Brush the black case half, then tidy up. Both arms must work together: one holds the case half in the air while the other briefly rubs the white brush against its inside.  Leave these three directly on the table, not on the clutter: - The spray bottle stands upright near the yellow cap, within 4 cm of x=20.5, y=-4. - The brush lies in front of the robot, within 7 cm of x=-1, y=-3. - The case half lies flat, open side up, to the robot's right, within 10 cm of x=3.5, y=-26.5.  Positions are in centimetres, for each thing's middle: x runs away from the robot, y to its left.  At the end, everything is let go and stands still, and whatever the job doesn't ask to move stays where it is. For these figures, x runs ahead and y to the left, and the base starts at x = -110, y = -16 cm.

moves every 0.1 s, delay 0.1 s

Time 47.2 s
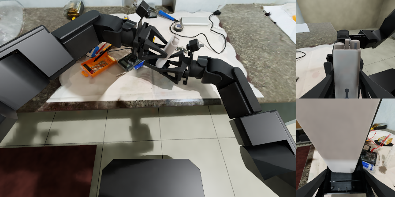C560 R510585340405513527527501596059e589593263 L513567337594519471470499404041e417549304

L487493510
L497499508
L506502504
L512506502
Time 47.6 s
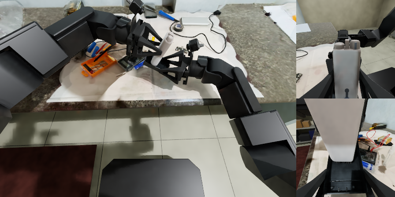C560 R510586340405513527528501596059e589593263 L510566339594520472471500404041e415548304

L514506499e507499503
R500497499 L514505497e507497504
R500498500 L504497497
R500496500 L499488500
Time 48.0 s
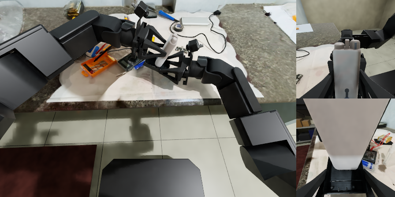C560 R510586340405514527528501596059e589593263 L514568339595519474474500404041e416548304

R500497500 L496477501
L494468503
L493465505503500499490
L495469506503499499490
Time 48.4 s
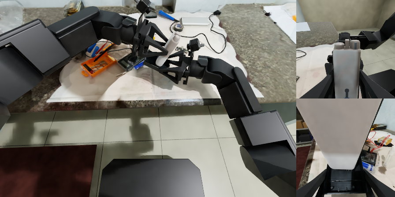C560 R510585340404512527527501596059e589593263 L514564338594521472472498404041e416545305

L498479503
L497487501
L496488503
L496488505
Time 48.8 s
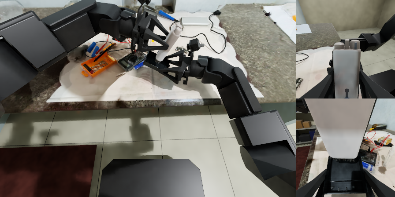C560 R510585340405512527527501596059e589593263 L514561338594521472472498404041e415542306

L496488504
L496488504
L497489504
L498493503
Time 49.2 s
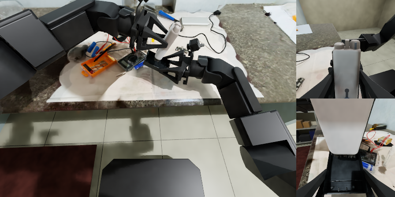C560 R510585340405512527527501596059e589593263 L514559338594521473472499404041e414541306

L500496501
L500497500
L500498500
hold
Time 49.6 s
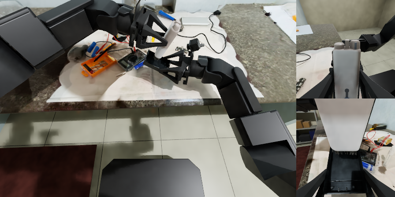C560 R510585340405512527527501596059e589593263 L513558339594521473473499404041e414540306

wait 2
R502501500499501499490 L499498501
R503503501 L498496500
R509507500498504497490 L497493501
R515511501497508495490 L496490501
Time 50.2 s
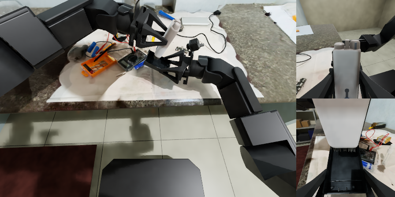C560 R511586341405514529529502596059e590593262 L513557339594520473473500404041e413539306

R524511499497509494490 L495492501500498504490
R530513497496510493490 L494494500500497508490
R537509499496511493490 L492498498500495515490
R540505499496511493490 L493499499499492519490
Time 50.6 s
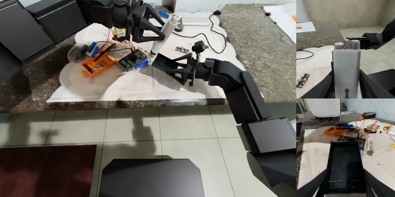C560 R520591343412525540542503591059e594593257 L511555341594527478478497402041e410534306

R542504499496511493490 L493505494500492522490
R542504499496510493490 L494509493499491523490
R542505499496510493490 L496519491498492523490
R542505500496511492490 L496526492499492523490
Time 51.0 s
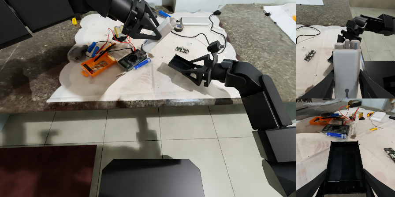C560 R537593344422537551556503583059e601591251 L507558343583556493497491400041e406522305

R538506499496510493490 L497532493498491523490
R534506498497509494490 L497533493497491523490
R527509498497507496490 L499533493497491523490
R521511498498504497490 L503533492498491523490e522503512
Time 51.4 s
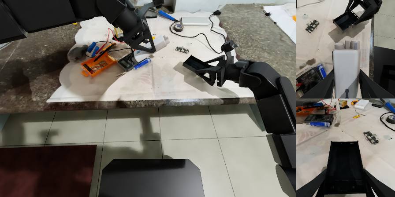C560 R551595346433546559567502574059e606589247 L502571344559581504520490402041e407518306

R517514498498503497490 L506533490498493524490e528506515
R517517499497504498490 L507534490497493522490
R516519498497503498490 L505539492497494519490
R514519497497503499490 L504539492497495516490
